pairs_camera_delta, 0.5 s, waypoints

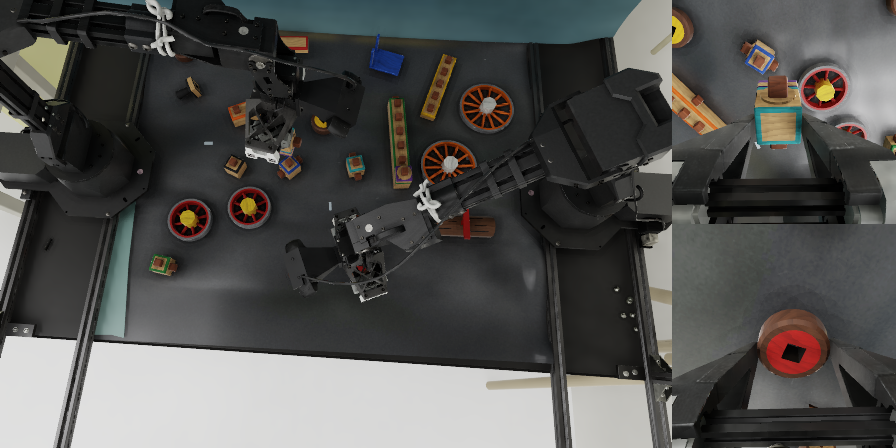R 41 71 782, 1 27 96, -33 -91 26, 51. L -87 -141 666, -2 28 96, -24 93 -27, 30. Camera 811, 1 -27 -96

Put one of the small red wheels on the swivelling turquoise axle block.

R: position x=-8 y=-27 z=-49 rotation rx=-12.1 ry=-32.6 rz=+6.8 grip=-42 | L: position x=+1 y=-2 z=-4 rotation rx=+0.2 ry=+0.6 rz=-0.1 grip=-30
